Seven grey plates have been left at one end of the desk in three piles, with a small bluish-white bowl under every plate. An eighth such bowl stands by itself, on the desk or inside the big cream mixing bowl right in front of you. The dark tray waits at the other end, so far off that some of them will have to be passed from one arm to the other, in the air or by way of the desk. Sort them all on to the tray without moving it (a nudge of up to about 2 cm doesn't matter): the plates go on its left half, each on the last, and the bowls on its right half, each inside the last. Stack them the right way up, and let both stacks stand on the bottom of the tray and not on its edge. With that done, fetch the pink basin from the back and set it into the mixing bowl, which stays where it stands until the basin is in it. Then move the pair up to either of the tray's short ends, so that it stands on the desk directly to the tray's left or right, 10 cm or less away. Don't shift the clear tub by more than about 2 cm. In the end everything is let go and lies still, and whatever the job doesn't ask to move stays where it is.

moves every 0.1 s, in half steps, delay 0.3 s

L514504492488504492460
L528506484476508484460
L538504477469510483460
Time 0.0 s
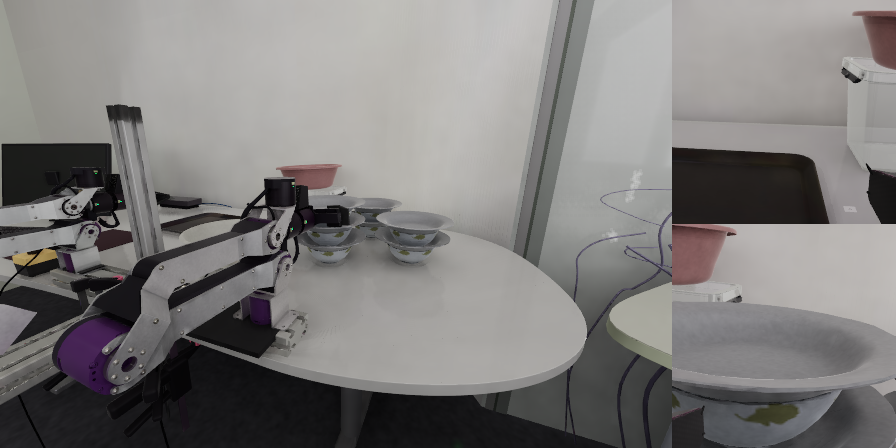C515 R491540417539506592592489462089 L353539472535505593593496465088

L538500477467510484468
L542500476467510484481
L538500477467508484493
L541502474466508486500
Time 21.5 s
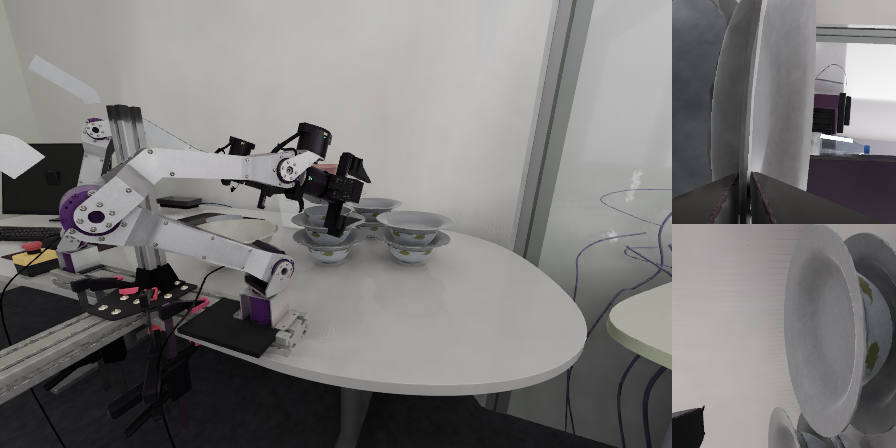C515 R517531407568535564475594476089 L470532451595531506531405502003

hold
hold
hold
hold
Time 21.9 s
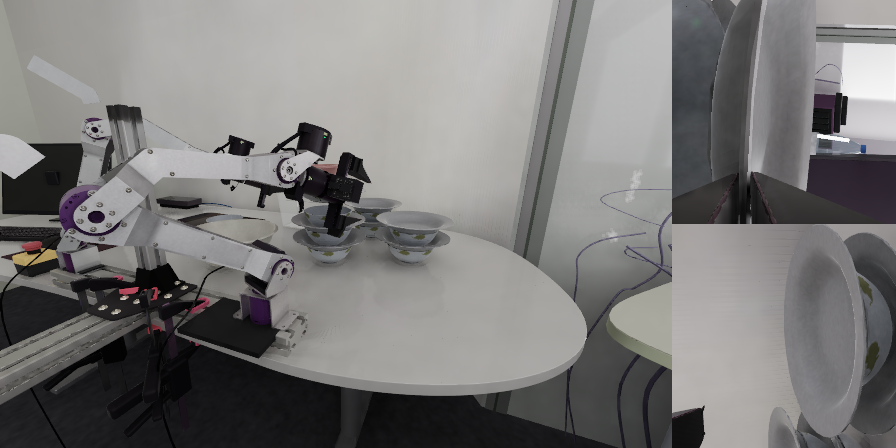C515 R517531407568535564475594476089 L470531451595530506530405502003

L478490514500494500498
L454482530501488502498
L438482543502482504498
L431488547500480504498
L429496543498480505498
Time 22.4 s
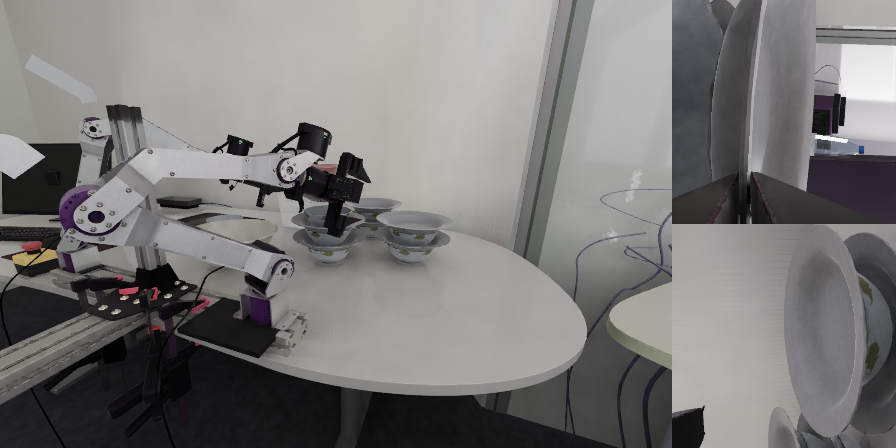C515 R517531407568535564475594476089 L468530452595530507530404502003

L429502543498480505498
L431502542500480504498
L429504543498480505498
L428508541498480505498
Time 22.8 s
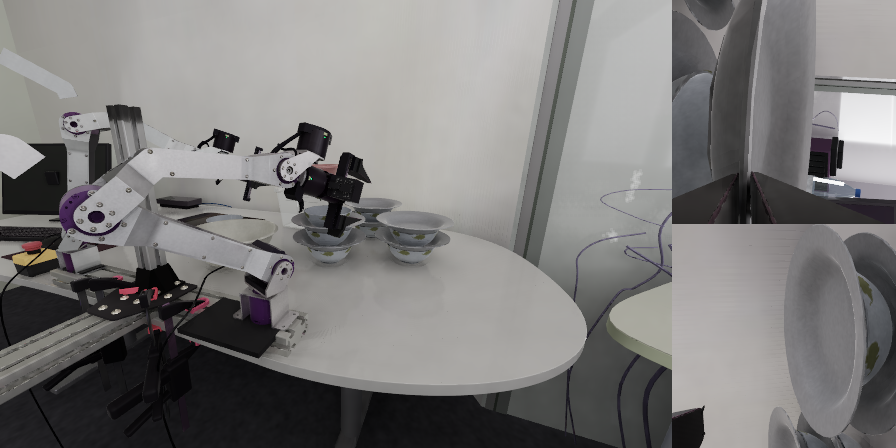C515 R517531407568535564475594476089 L456527460593531519530405506003

L429508543500480504498
L428510541499480503498
L428512541497480503498
L428514541499480503498
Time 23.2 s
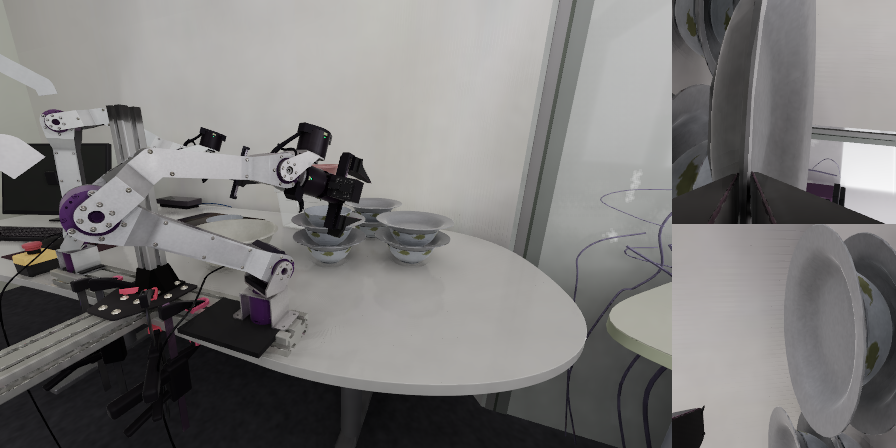C515 R517531407568535564475594476089 L445526467590532529531405510003

L428516539499480503498
L429518538501480502498
L429518538500480500498
L429522538502480499498
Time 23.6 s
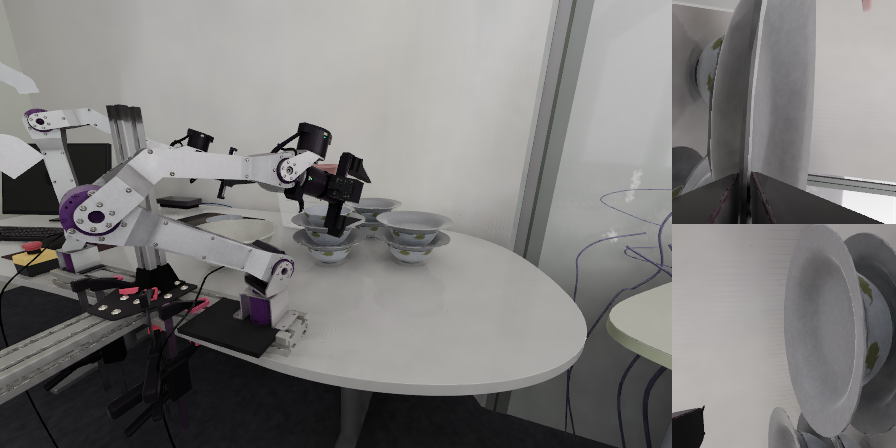C515 R517531407568535564475594476089 L431528475585534541530406515003

L429524537502480499498
L428528535502480499498
L430528534501480497498
L430528536501480497498
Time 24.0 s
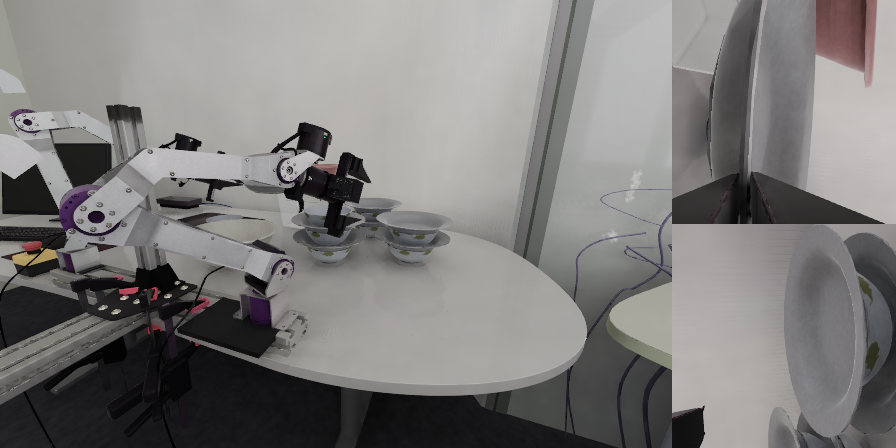C515 R517531407568535564475594476089 L418531482579532552527405517003

L430530536501480497498
L429528537503478497498
L430526536503480497498
L429524537502480499498
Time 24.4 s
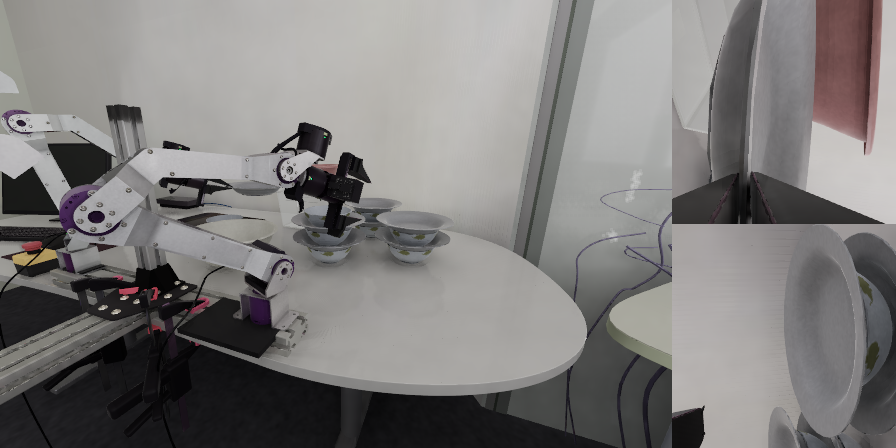C515 R517531407568535564475594476089 L407534488574530561523405519003

L429522538502478499498
L432520539502478499498
L432520539502478499498
L430524540498478501498
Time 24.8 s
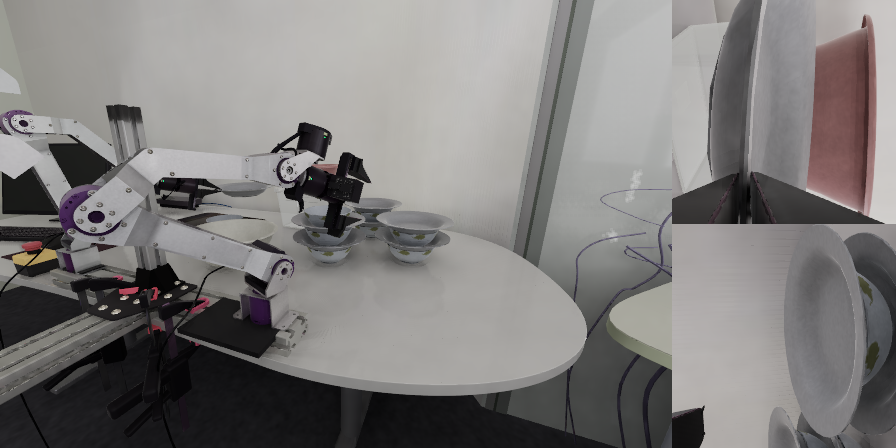C515 R517531407568535564475594476089 L393538496564526572517403519003

L430526540498480501498
L433524541498480501498
L433526541496480502498
L433530541493480503498
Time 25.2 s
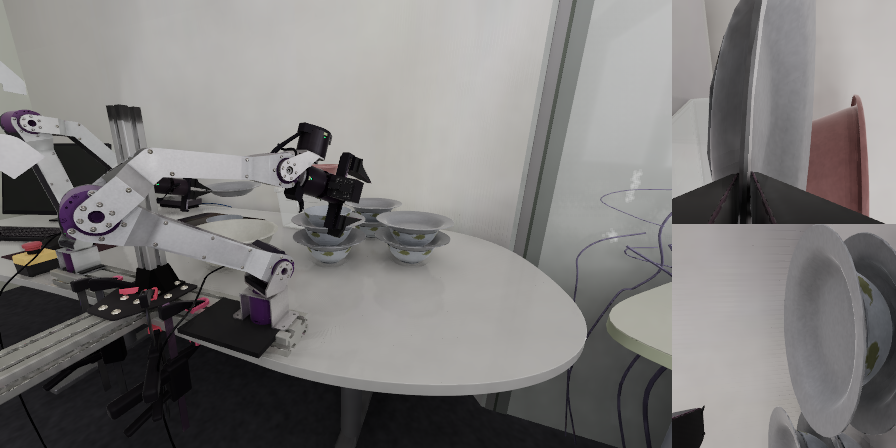C515 R517531407568535564475594476089 L380540504554523581513403519003

L433528541493480503498
L435528542493482503498
L437528542493482503498
L437532542493482503498
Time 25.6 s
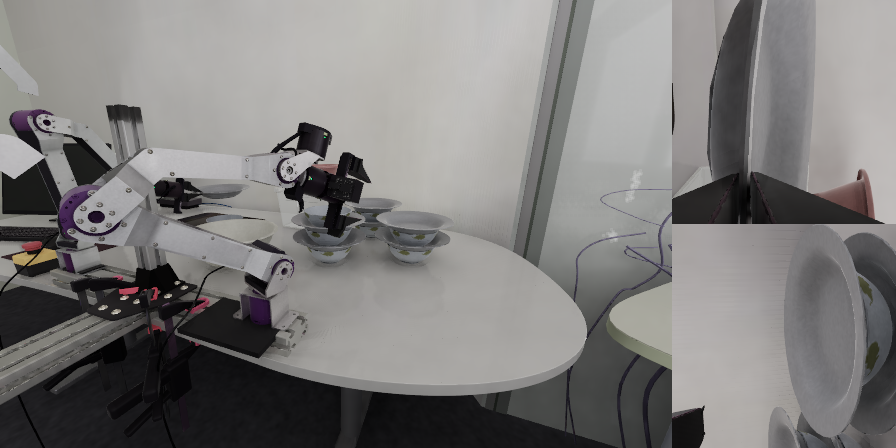C515 R517531407568535564475594476089 L367543512543524587511403522003

L435532542493482503498
L435536541491482504498
L435538541489482505498
L438542539489484505498
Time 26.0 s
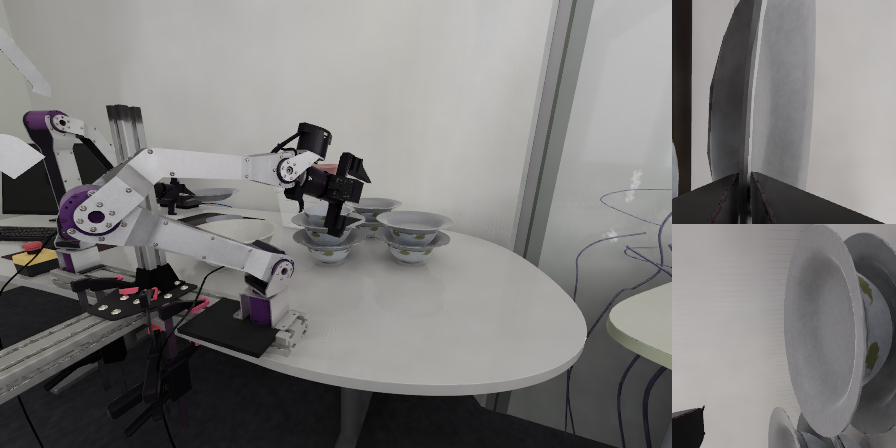C515 R517531407568535564475594476089 L356547519532528590509404527003

L438546537487484505498
L439554535486484504498
L440556534486484504498
L463542520490490502498
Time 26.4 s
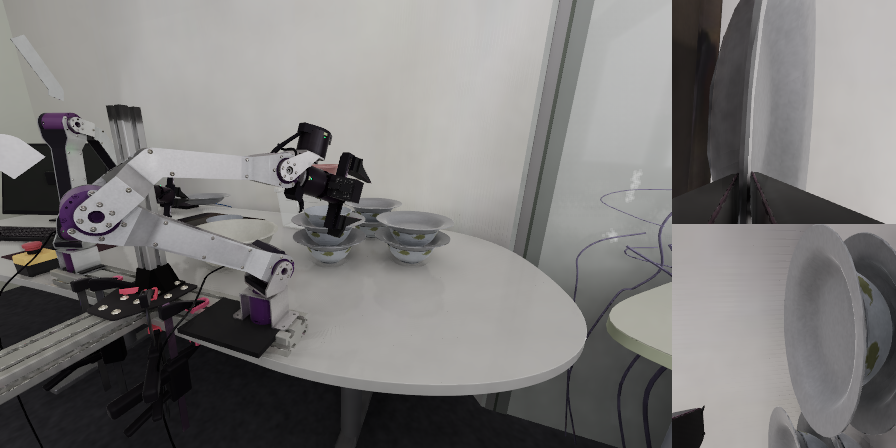C515 R517531407568535564475594476089 L346552526523532592507405531003

L472542516493492503498
L476546515494494502498
L473548513494494502498
L481536506494496500498
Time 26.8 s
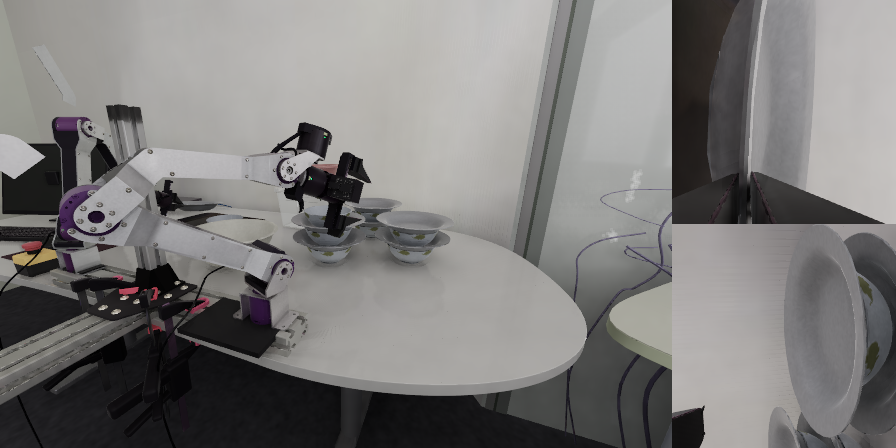C515 R517531407568535564475594476089 L336560532514538591505408538003

L490532502
L494528502
L496532500
L497532497
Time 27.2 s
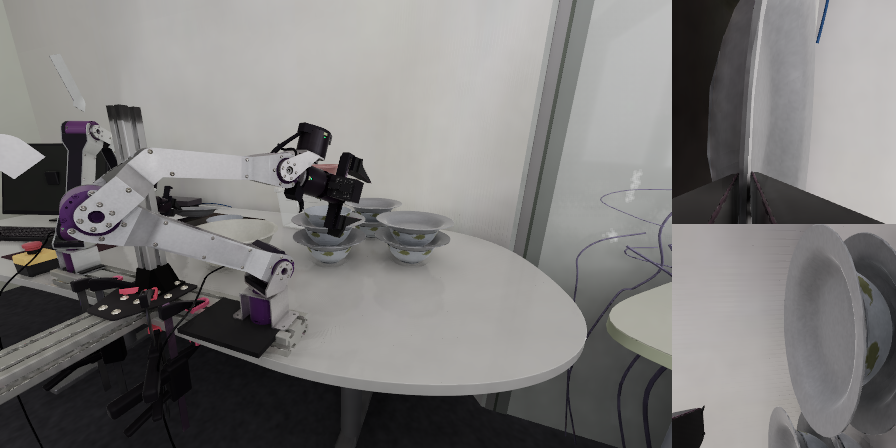C515 R517531407568535564475594476089 L332566534511540591504409540003

L498528496
L498528496
L498526496
L498528496
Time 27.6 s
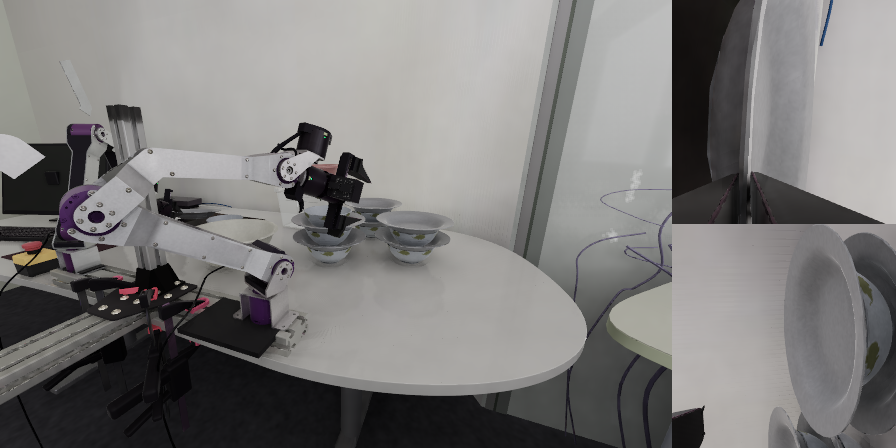C515 R517531407568535564475594476089 L332569535511540591504408540003

L498522496496498502532
L498516494496498502532
L498514494494500502522
L500516494494500502505
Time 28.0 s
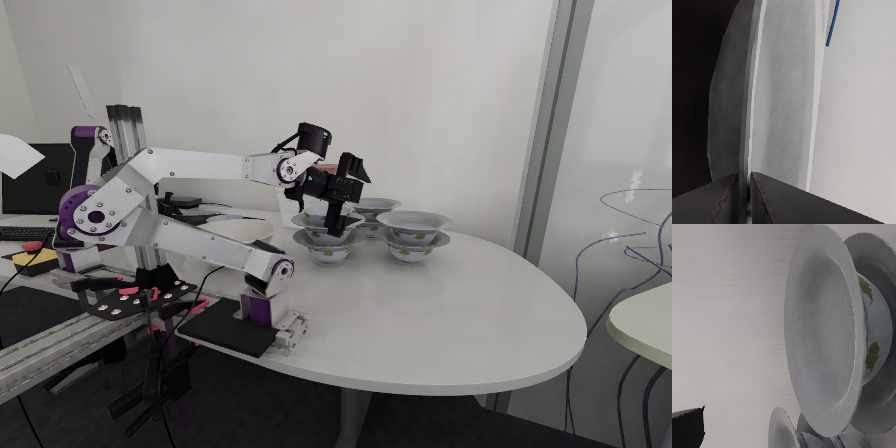C515 R517531407568535564475594476089 L332572535511540591504408539003

L500516494494500500500
L500516494494500500500
L500514494
L500512496
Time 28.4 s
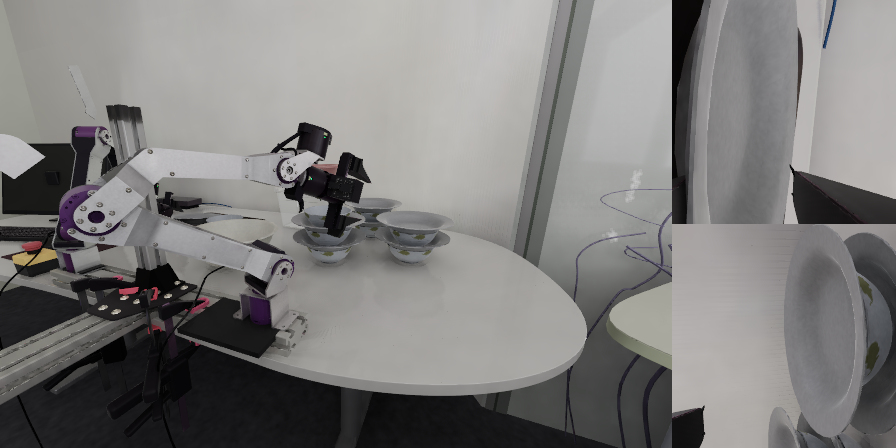C515 R517531407568535564475594476089 L332572535511539592504408539033

L498510496
L499506498
hold
hold
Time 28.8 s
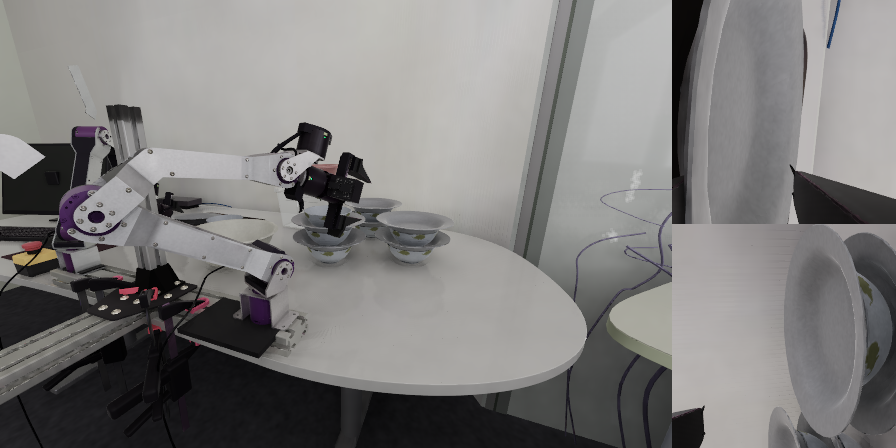C515 R517531407568535564475594476089 L332572535511540591504408540033

hold
hold
L497496471
L494492440
L501476430500502500500
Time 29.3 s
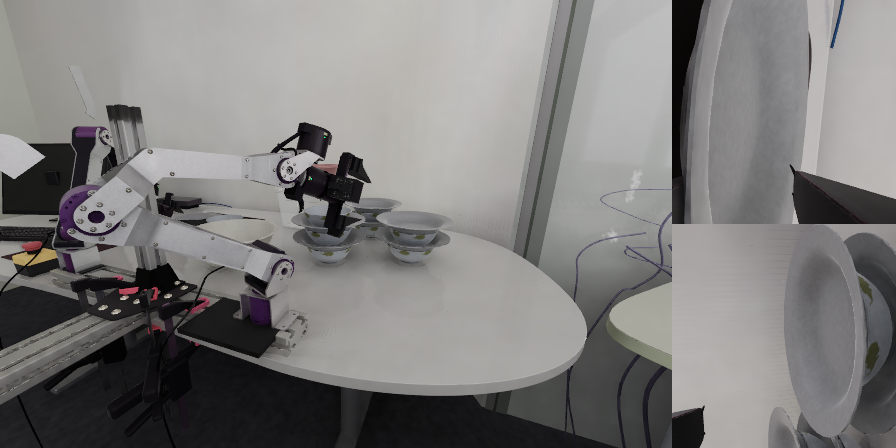C515 R517531407568535564475594476089 L332573535511540591504409540033

L508458436502506499500
L531456446500512500500
L546464450498514501500
L564468456496518502500
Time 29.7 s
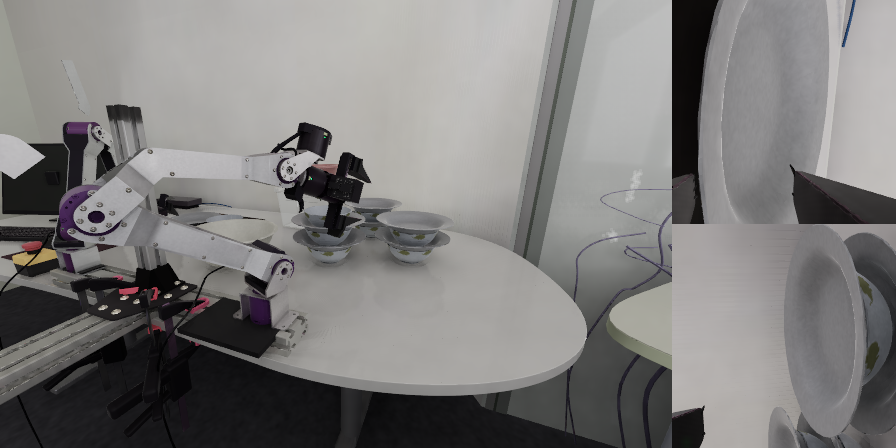C515 R517531407568535564475594476089 L332572525511543590505409542034

L568470456496520500500
L568468461496522500500
L569470462496522502500
L571472463496522502500
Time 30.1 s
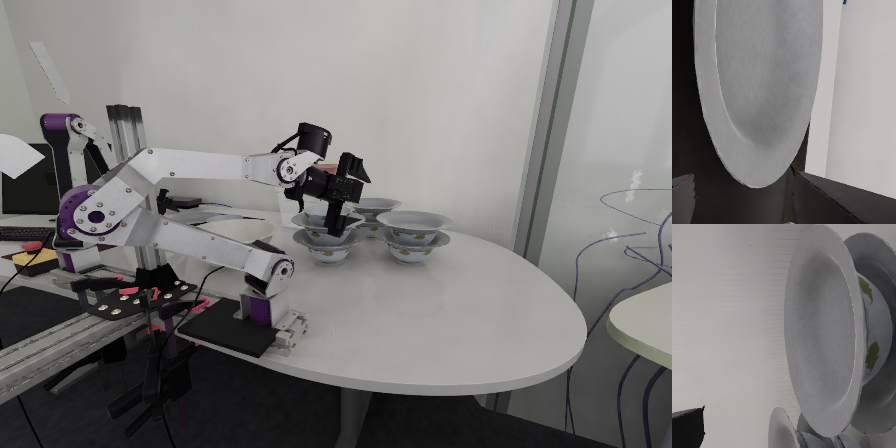C515 R517531407568535564475594476089 L340567515519546587509411545034

L573474463496522502500
L571474463494520502500
L570474466496520502500
L571470468498520501500
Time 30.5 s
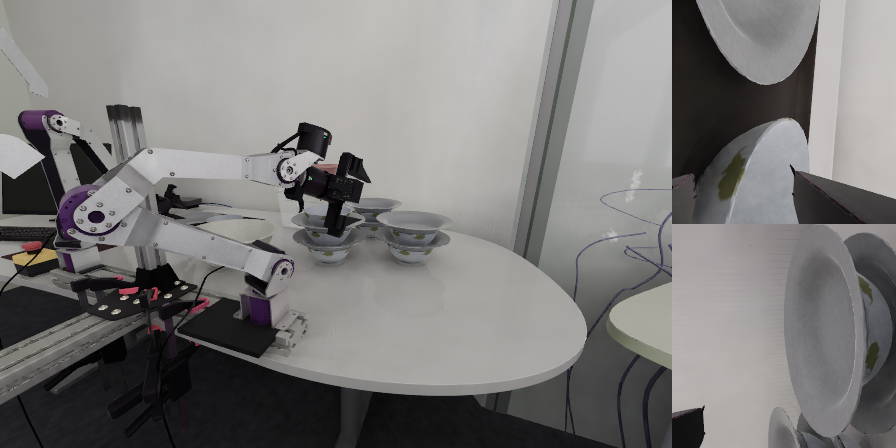C515 R517531407568535564475594476089 L353563508530550581517413547034

L571472468496520502500
L573472467494522502500
L573472467496522502500
L573472467496520502500
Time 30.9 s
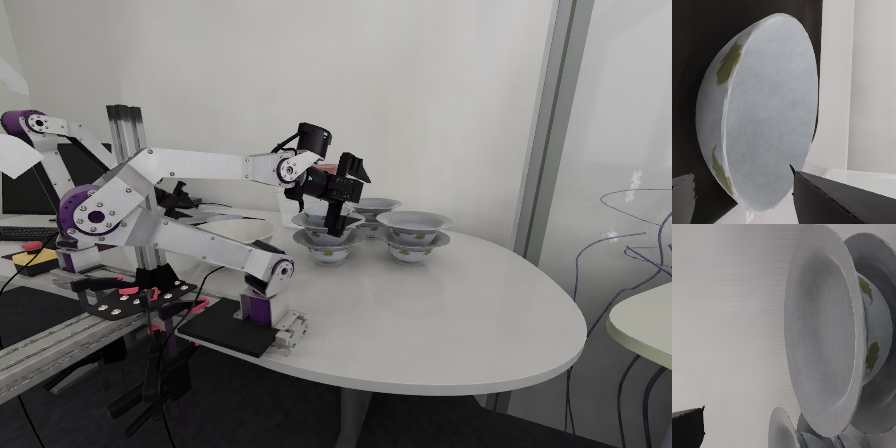C515 R517531407568535564475594476089 L366560501539555574525416548034

L573476467494520502500
L573476467496520502500
L573476467496520502500
L572478465495520504500
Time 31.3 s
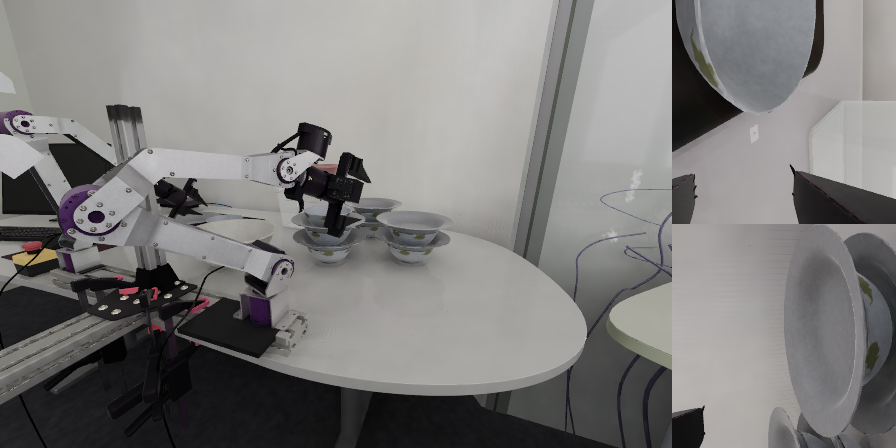C515 R517531407568535564475594476089 L377556495546558567533419548034

L572476465495520504500
L572480465493520503500
L573480467493520503500
L573480467495520504500
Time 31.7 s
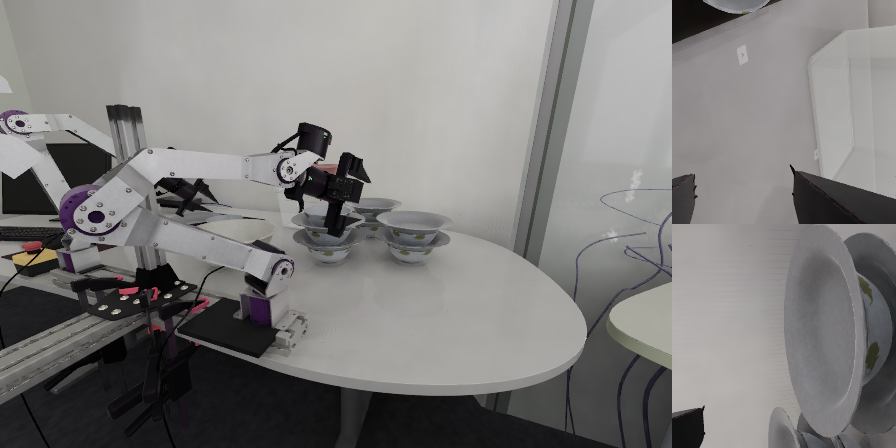C515 R517531407568535564475594476089 L392552488553562558543422545034

L572482465495520504500
L571482463493520505500
L572482465494520507500
L572482465496520506500
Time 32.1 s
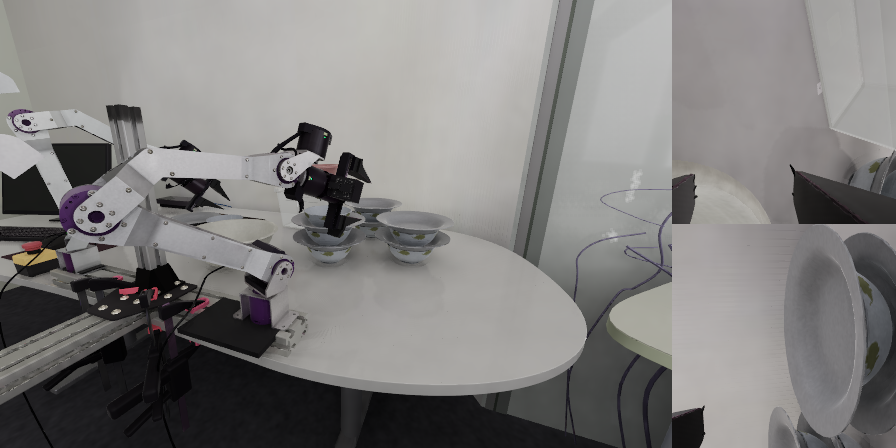C515 R517531407568535564475594476089 L405548482558566548551425541034

L572482465496520506500
L572484465496520506500
L572482465496522506500
L572484465496522506500
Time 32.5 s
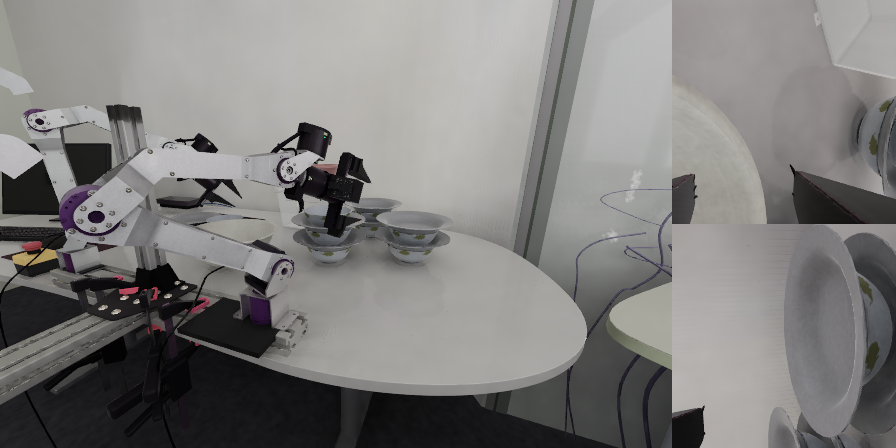C515 R517531407568535564475594476089 L416545476561569539558428537034

L574484465496520506500
L575486462496520506500
L575486462496522506500
L573486463496522506500
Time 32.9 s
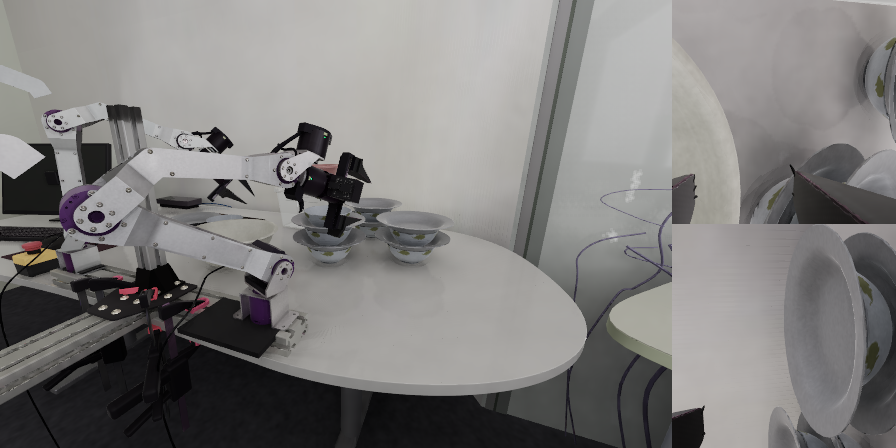C515 R517531407568535564475594476089 L429542470562573530566432531034

L574486465496520506500
L575488462496520506500
L575488462496522506500
L548494475497514503500
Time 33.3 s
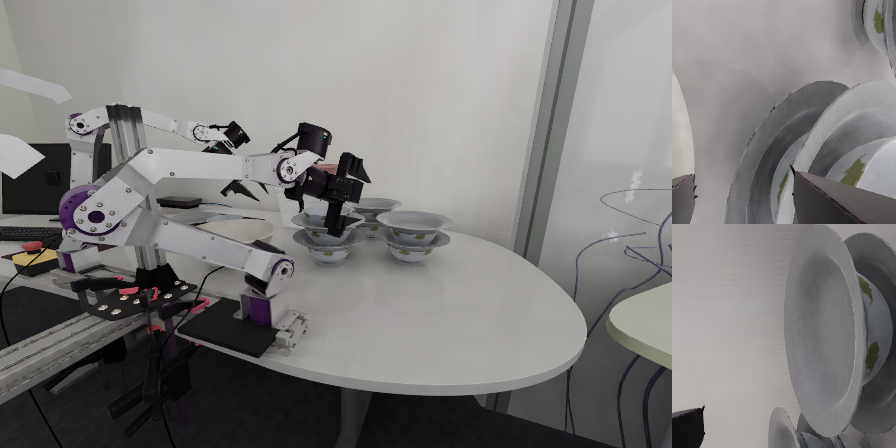C515 R517531407568535564475594476089 L443538462561577519574436522034

L544496481499510503500
L543498478498512505500
L548494475499514503500
L532500482499508503500
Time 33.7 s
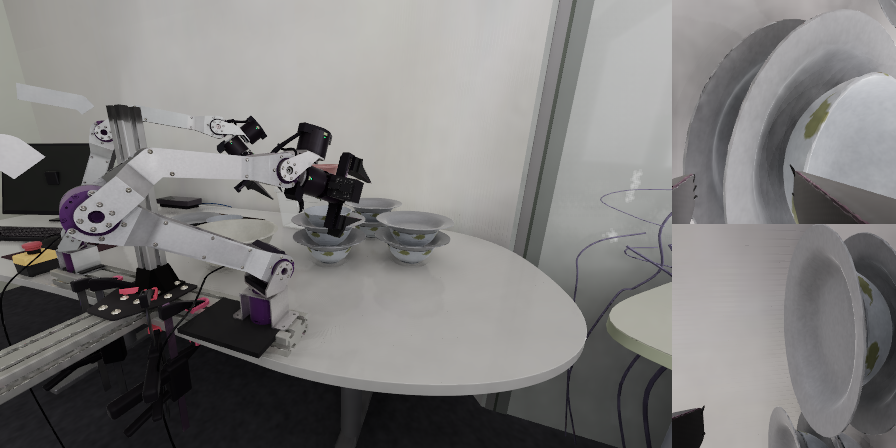C515 R517531407568535564475594476089 L454536457561579512577438515034

L525502487499506503500
L525502487499506503500
L525502487498506501500
L521504489498506501500
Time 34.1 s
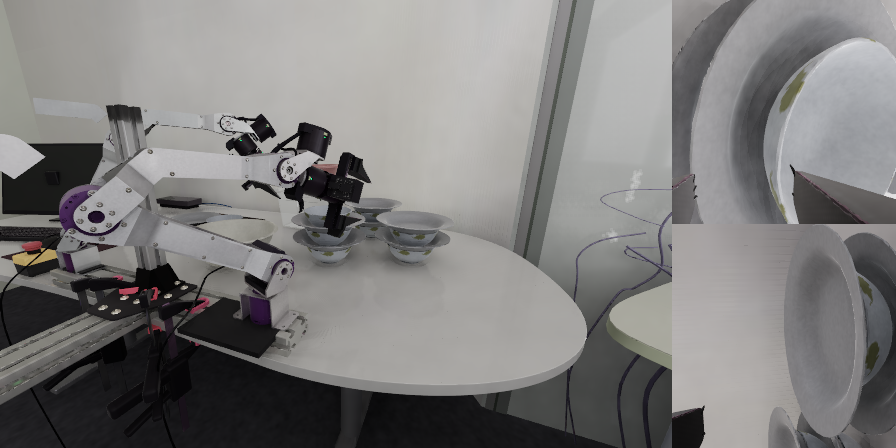C515 R517531407568535564475594476089 L461536454559581508580441510034

L518504490
L518502490498504501500
L516502487499506503500
L519502488499506503500
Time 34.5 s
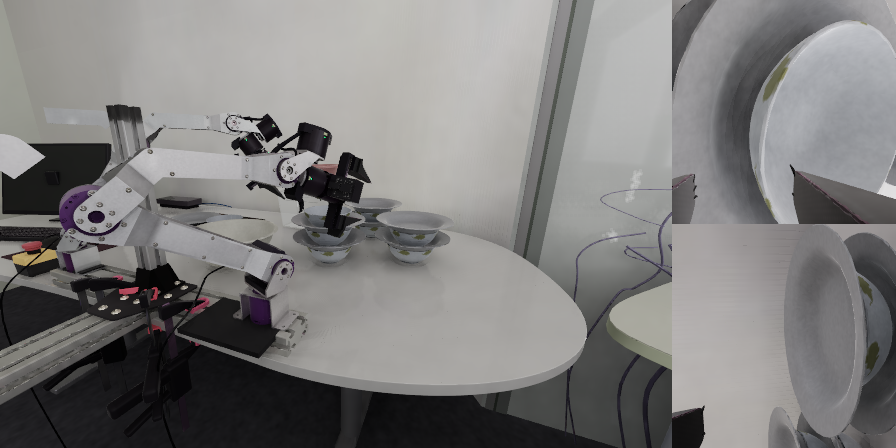C515 R517531407568535564475594476089 L465536453558581506581442507034

L513502490
L508502494
L502502495
L500500496
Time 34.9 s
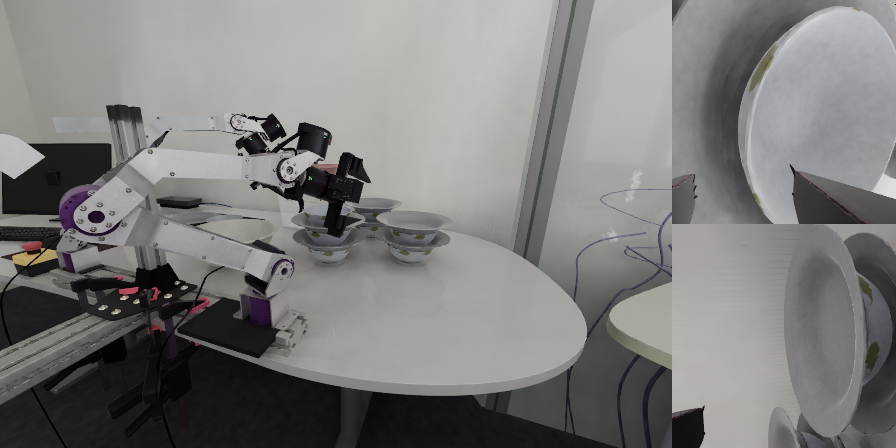C515 R517531407568535564475594476089 L467536452557582505582443506034

L500500496
L502500495
L500500496
hold
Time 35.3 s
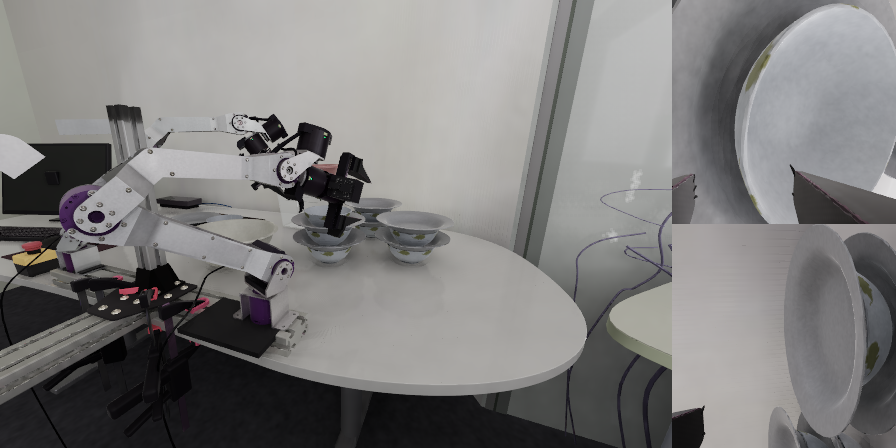C515 R517531407568535564475594476089 L468536452557582504582443505034

hold
hold
hold
L509514501
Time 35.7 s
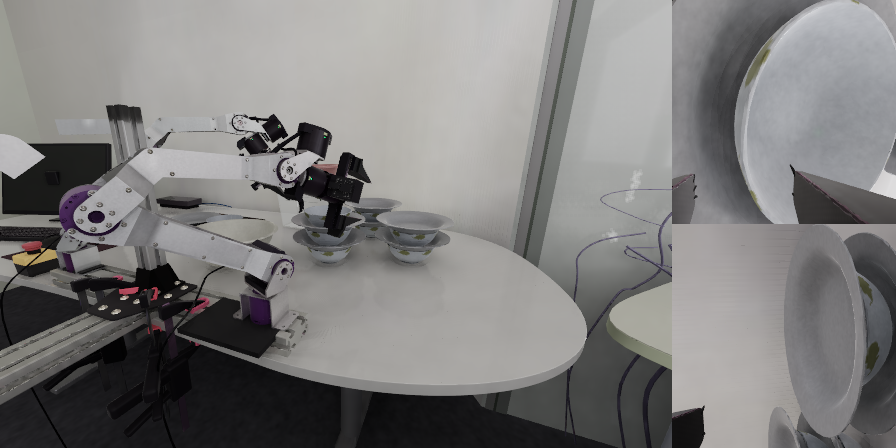C515 R517531407568535564475594476089 L468536451557582504582443505034

L517526499
L523534499
L524540501
L527542502
L529542503
L528536504
L521532504
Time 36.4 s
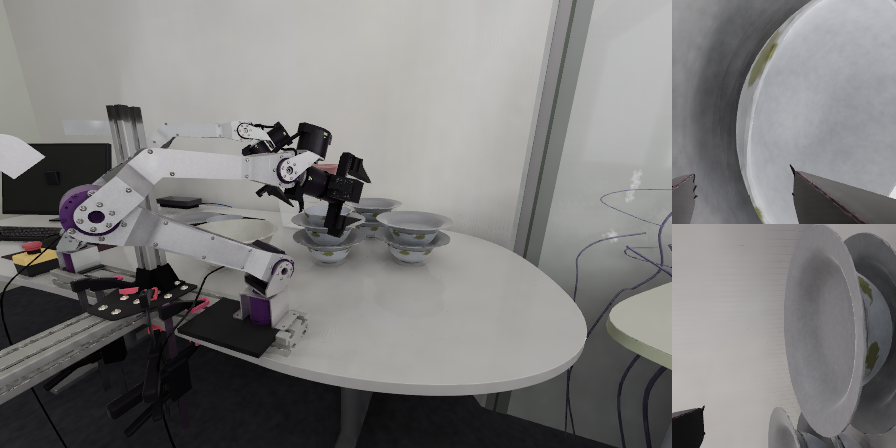C515 R517531407568535564475594476089 L471542451557582503582443504034

L518522506501498497488
L513516505501498497488
L508508503500498500471
L503504503500498500477
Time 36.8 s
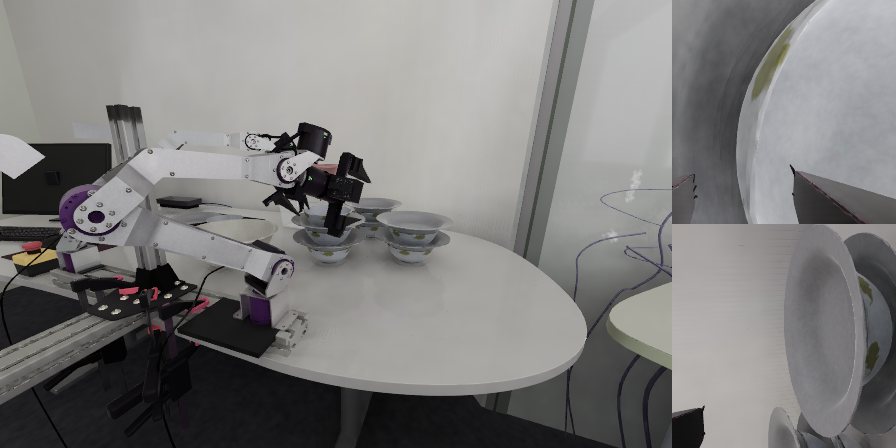C515 R517531407568535564475594476089 L476549451557582502582443504031

L502502504500498500490
L503496503
L503494503
L503496503
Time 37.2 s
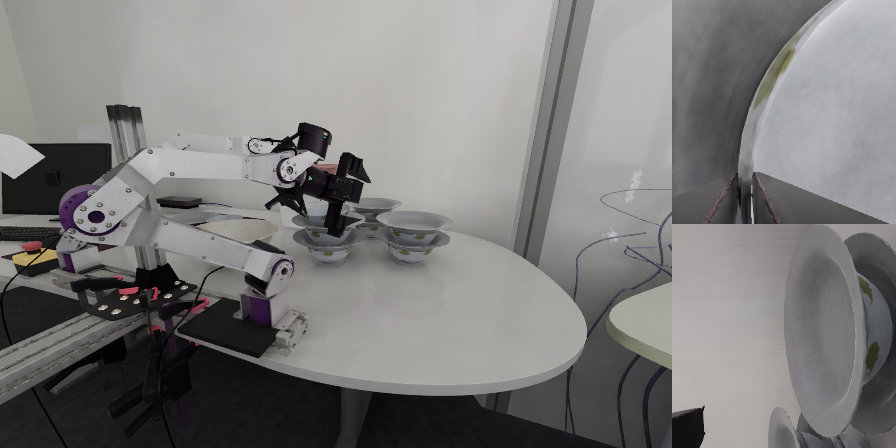C515 R517531407568535564475594476089 L477551451556583502583444504005

L496486500
L491476499
L481454495
L474434494
L472416495502500495496
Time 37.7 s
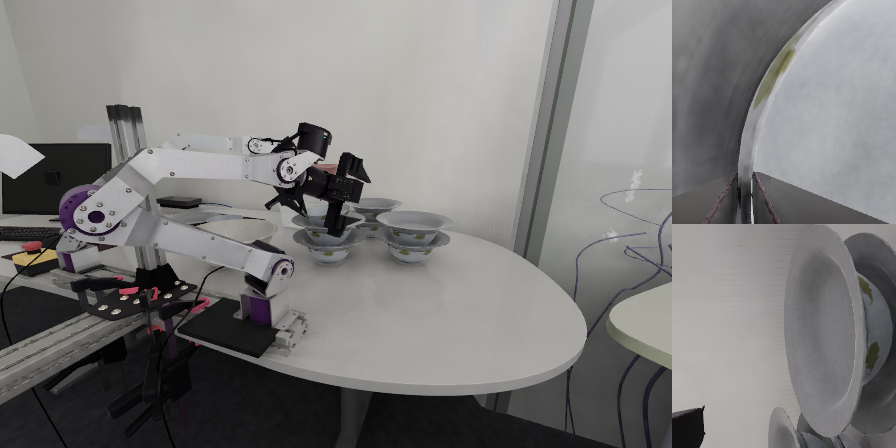C515 R517531407568535564475594476089 L476551451556583502583444505004

L472412496503500492496
L485436500503500492496
L496460502501498493496
L501480502
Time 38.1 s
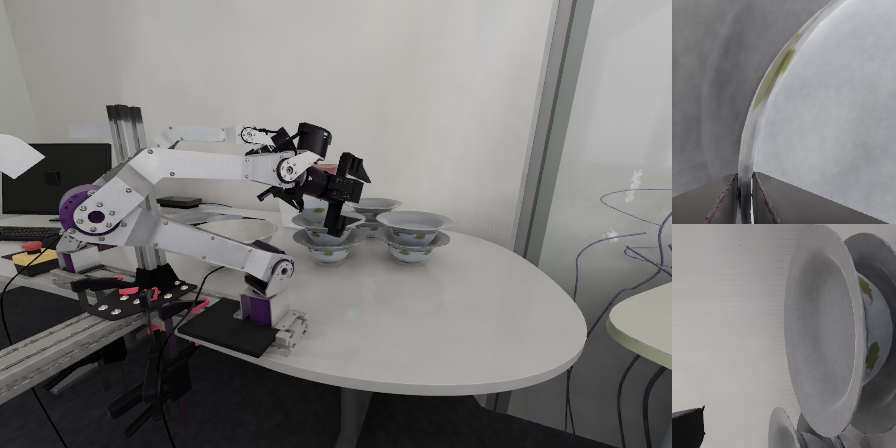C515 R517531407568535564475594476089 L471544449554584502584446505004

L501488502
L502486504
L502486504
L502486504
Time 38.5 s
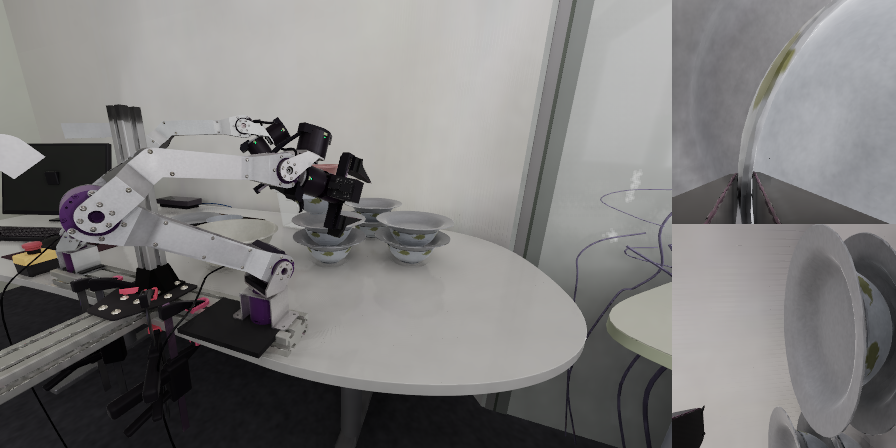C515 R517531407568535564475594476089 L470539449555583502583445505004

L501490502
L501492502
L501494502
hold
hold
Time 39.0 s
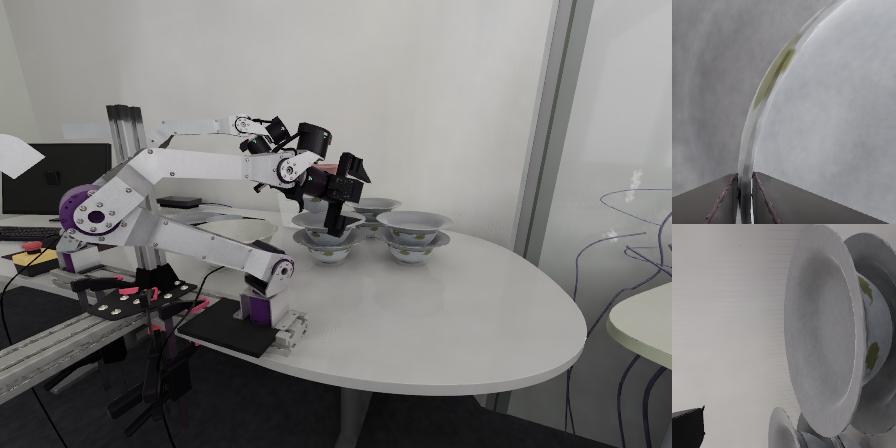C515 R517531407568535564475594476089 L470538449556583502583444505004

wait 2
L477496516502494499496
L453492533502486499496
L434492543500482500496
L432494544501482497496
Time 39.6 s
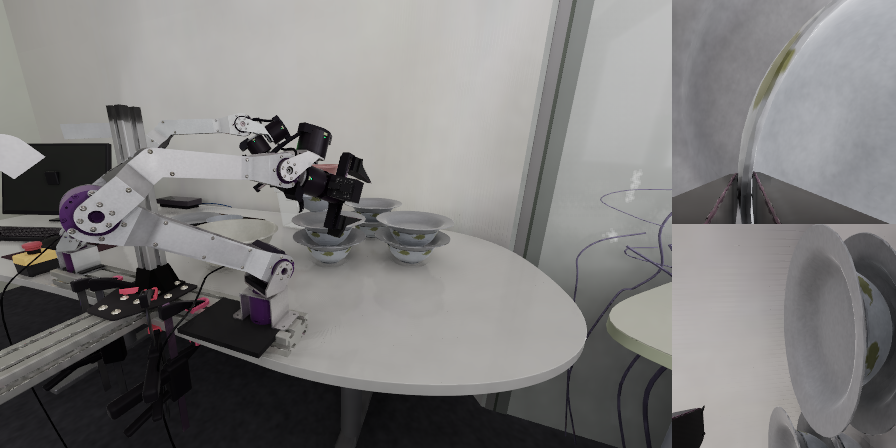C515 R517531407568535564475594476089 L470537449557582503582443505004

L433500541501482497496
L432506539500482500496
L431508542500482500496
L432508544500482500496
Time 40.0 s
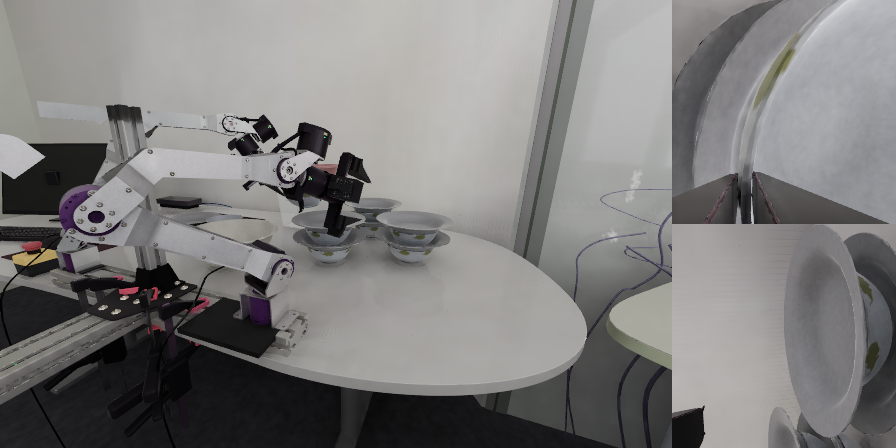C515 R517531407568535564475594476089 L460536456557582509581442513004

L433508541500480500496
L433510541502480499496
L435510541502482499496
L433510541500482500496
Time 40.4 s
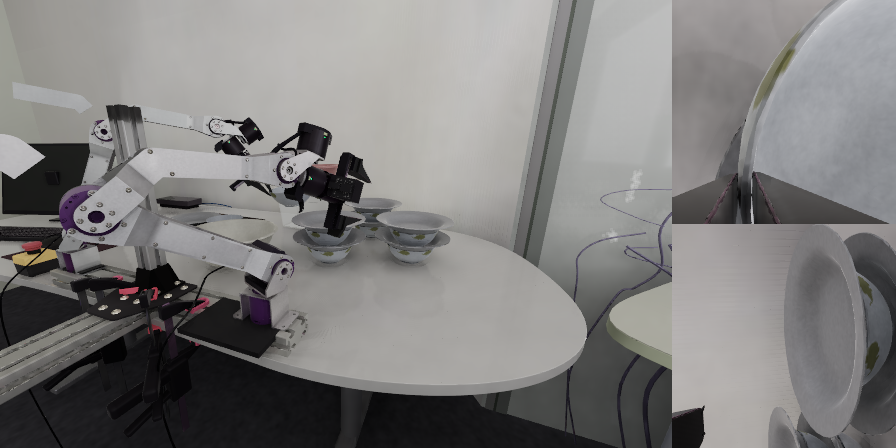C515 R517531407568535564475594476089 L448537464556581516578442523004

L434512543500482500496
L434512543502480499496
L434514543502480499496
L435514542500482500496
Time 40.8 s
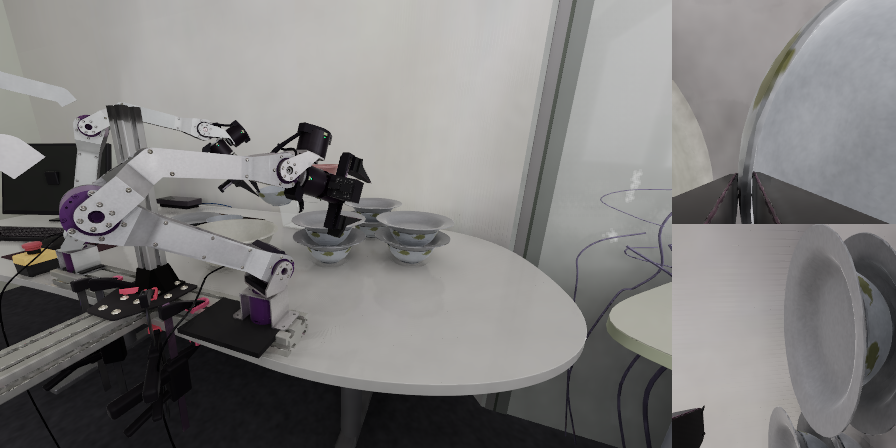C515 R517531407568535564475594476089 L434539473554581524574441533004

L435516542500482500496
L435518542500480500496
L435518541500480500496
L435518542498482501496
